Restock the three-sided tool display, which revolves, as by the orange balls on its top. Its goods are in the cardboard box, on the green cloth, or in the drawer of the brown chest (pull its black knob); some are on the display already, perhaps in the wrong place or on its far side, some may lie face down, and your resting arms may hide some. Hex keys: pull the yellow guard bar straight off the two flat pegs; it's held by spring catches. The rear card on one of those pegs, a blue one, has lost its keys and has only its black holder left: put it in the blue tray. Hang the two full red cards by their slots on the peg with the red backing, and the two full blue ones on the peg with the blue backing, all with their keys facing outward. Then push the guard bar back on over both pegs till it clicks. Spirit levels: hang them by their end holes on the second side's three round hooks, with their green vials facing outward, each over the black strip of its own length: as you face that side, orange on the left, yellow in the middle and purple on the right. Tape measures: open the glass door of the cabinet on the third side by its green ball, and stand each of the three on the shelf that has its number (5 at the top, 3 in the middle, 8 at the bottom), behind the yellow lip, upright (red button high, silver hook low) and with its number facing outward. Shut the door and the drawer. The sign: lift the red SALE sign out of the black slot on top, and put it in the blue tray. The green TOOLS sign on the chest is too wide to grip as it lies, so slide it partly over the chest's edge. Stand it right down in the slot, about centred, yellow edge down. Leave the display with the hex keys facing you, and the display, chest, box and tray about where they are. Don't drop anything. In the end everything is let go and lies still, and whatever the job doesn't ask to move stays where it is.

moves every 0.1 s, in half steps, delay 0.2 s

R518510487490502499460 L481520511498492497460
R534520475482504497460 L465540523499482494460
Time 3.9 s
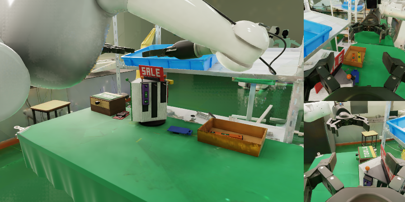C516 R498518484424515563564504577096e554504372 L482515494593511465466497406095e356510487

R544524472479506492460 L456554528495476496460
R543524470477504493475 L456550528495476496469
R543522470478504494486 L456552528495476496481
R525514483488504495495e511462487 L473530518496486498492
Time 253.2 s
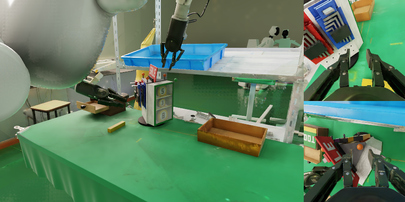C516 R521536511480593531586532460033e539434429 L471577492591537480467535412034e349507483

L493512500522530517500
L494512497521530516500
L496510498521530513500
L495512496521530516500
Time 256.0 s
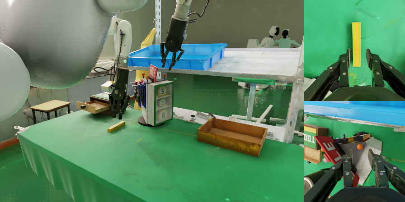C516 R521536511480593531586532460033e539434429 L460595489489598482414500552034e424479510

hold
L500512493
L497526488
L495532487
L495528491
L497524495
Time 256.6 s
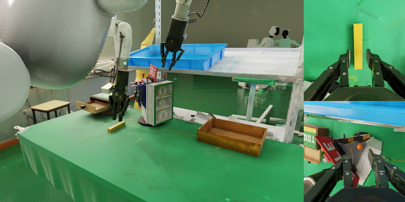C516 R521536511480593531586532460033e539434429 L460599487490598482414500552034e424481509

L498516497
L498512497
L498514497e500498500
L496516498
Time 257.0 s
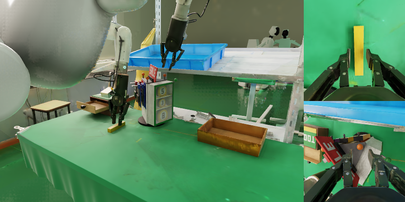C516 R521536511480593531586532460033e539434429 L460603487490598482414500552034e424483509

L499514498
L499514498
L496508498500500500475
L499504498500500500475
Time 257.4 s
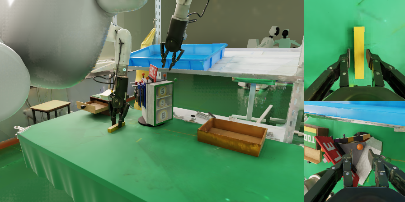C516 R521536511480593531586532460033e539434429 L460606486489598482414500552034e425484509

L498502501500500500484
L498502501500500500490
L498502501500500500490
L498502501500500500490
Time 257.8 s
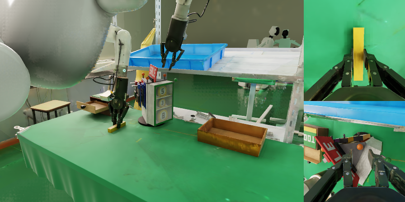C516 R521536511480593531586532460033e539434429 L459606486490598482415500552020e424484509

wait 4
L498492501
L498482501
L501446502
L500416500
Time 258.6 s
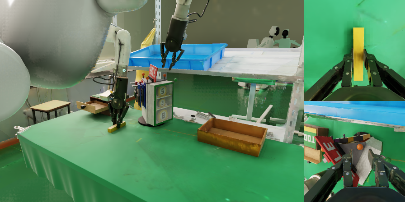C516 R521536511480593531586532460033e539434429 L459605486490598482415500552020e424482509

L502414503495498496490
L503424505490496492490
L503446510485494483490
L507464512480492474490
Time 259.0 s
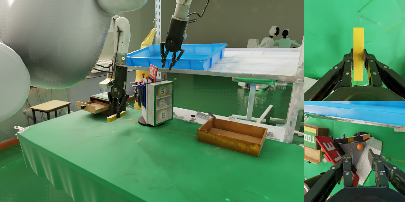C516 R521536511480593531586532460033e539434429 L460588486493597479414505551020e418475511

L505474513478488471490
L509474511478486471490e404508505
L507474512480486470490e407508499
L510474513484486468490
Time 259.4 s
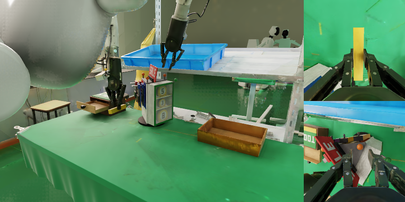C516 R521536511480593531586532460033e539434429 L462582488514593465416530545020e400476514

L509474511485486470490
L509474511486486469490
L508474514488486468490
L506476515488484468490
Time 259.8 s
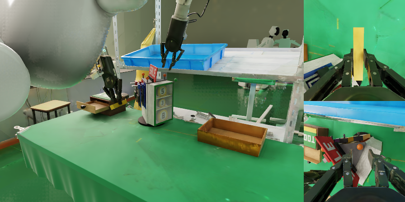C516 R521536511480593531586532460033e539434429 L464577491538582457422553534020e382480511

L510474513490482467490
L507474512490482467490
L507474512491482468490
L508476514492482470490
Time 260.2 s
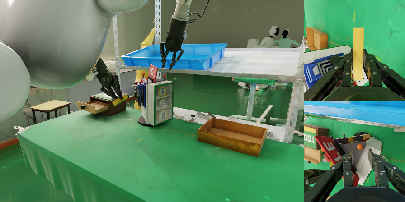C516 R521536511480593531586532460033e539434429 L466571493561567457436573523020e368487505

L508474514493480469490
L506476515495480468490
L505476513495480468490
L507476512493478469490
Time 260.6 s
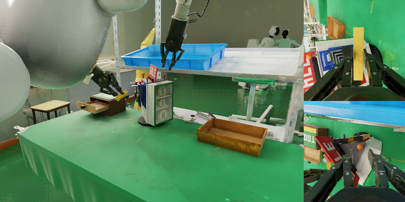C516 R521536511480593531586532460033e539434429 L467567496580549464453587513020e358494497

L505476513494476471490
L506476515496476470490
L506476515496476470490
L508474509494478471490
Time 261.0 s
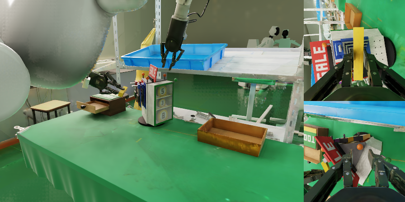C516 R521536511480593531586532460033e539434429 L469562499593529477472596506020e352501489

L508472509496478470490
L509472511497476471490
L511482507496482481490
L512486505497490488490
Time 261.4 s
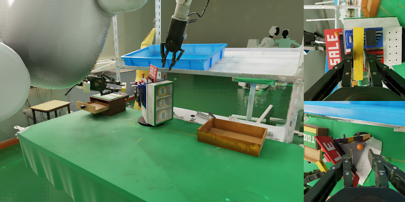C516 R521536511480593531586532460033e539434429 L470557501599508493492600502020e350510482

L514488508499494491490
L515490505499494491490
L513488506500494493490
L508492502
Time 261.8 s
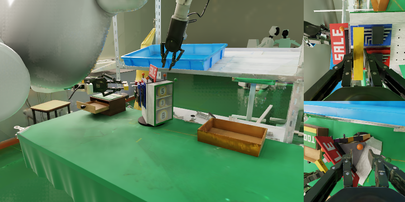C516 R521536511480593531586532460033e539434429 L472556502600502499498600501020e351514478

L505494504
L501496502
L501496502
L501496502
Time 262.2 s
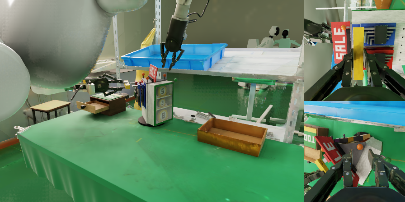C516 R521536511480593531586532460033e539434429 L473555503600501501499600501020e351516477

L501494502
L501494502
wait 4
L504500500
L509502499499498498490
L513504499
L514504496
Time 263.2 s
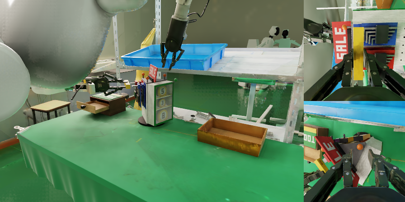C516 R521536511480593531586532460033e539434429 L474555503600499501501600501020e351516477

L511504498
L510504501
L514502504
L510500501
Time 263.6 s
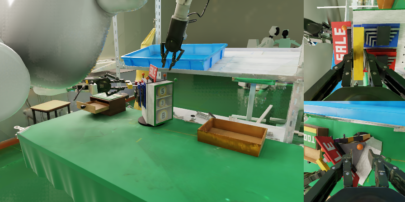C516 R521536511480593531586532460033e539434429 L476555503600499502501600500020e352517477

L509500499
L514500501
L512500500
L512498500
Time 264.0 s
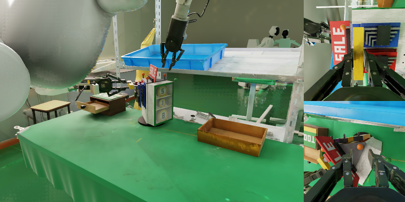C516 R521536511480593531586532460033e539434429 L478555503600500502500600501020e353517477

L514498501
L509500499
L505500501
L500500500
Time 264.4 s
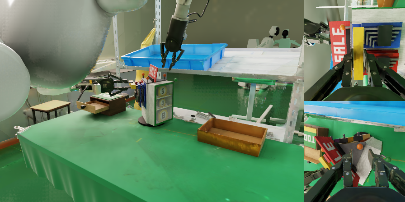C516 R521536511480593531586532460033e539434429 L480555503600500501500600501020e353518477

hold
hold
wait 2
L503500501500500500514
L503500501500500500514
